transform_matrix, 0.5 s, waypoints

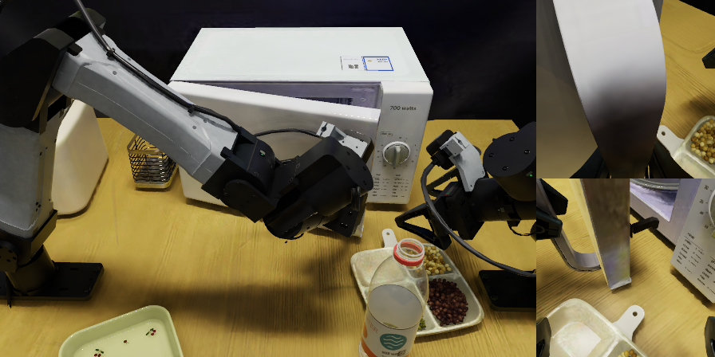R 71 -201 122, 52 66 -54, 78 -62 0, 94. L 79 -97 138, 74 -52 -42, -58 -82 -1, 23. Camera -429 -9 549, 80 6 -60, 5 -100 -3
right matrix: 0.337 0.782 0.524 0.071 0.423 -0.623 0.658 -0.201 0.841 0.000 -0.541 0.122; gripper: 0.094
left matrix: 0.340 -0.578 0.742 0.079 -0.253 -0.816 -0.520 -0.097 0.906 -0.010 -0.423 0.138; gripper: 0.023

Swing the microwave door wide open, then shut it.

right matrix: 0.338 0.786 0.518 0.070 0.428 -0.618 0.659 -0.200 0.839 -0.001 -0.545 0.123; gripper: 0.093
left matrix: 0.404 -0.407 0.819 0.137 -0.191 -0.913 -0.359 -0.117 0.894 -0.012 -0.447 0.137; gripper: 0.000
